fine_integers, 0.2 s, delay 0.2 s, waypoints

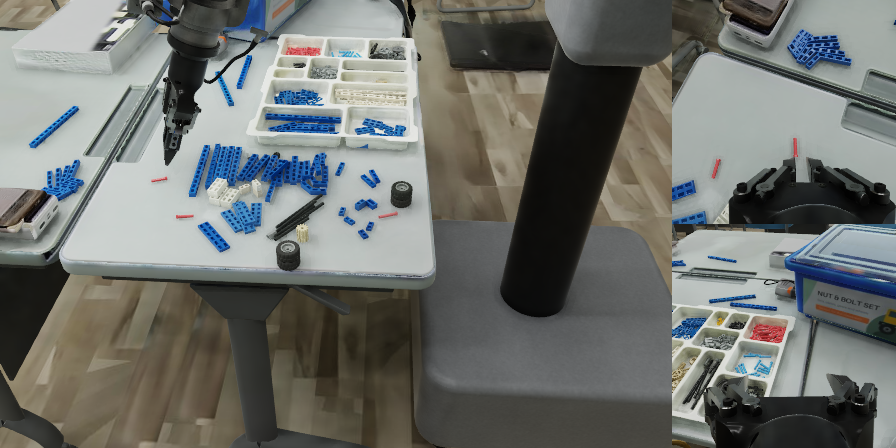R 290 -334 122, 78 19 -60, 23 -97 -1, 88. L 628 161 37, 32 12 -94, 37 -93 0, 12. Camera 326 934 568, 5 -77 -64, -100 -7 0
28995,-33427,12184,-26918,-3123,-13455,8780,62806,16145,3662,-29809,-5662,-5282,1185

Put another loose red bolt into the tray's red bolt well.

28995,-33427,12185,-26918,-3123,-13455,8780,62852,16426,3165,-29742,-5894,-5297,1213
